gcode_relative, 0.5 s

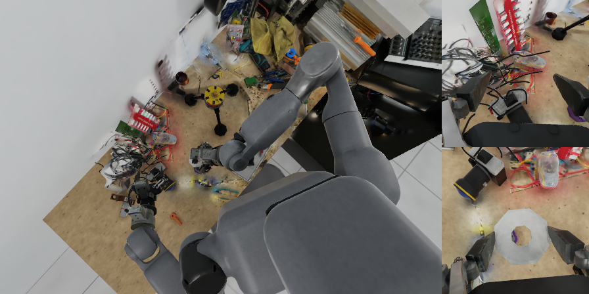R 272 162 116, 21 44 -87, 91 -43 1, 76. L 298 342 177, 79 -20 -58, -24 -97 1, 88. Camera 172 95 1094, 11 -5 -99, -39 -92 0

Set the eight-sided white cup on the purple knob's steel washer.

T1 G91 G1 X-21.3 Y5.1 Z-5.7 A-0.1 B-0.2 C1.3 S34.5
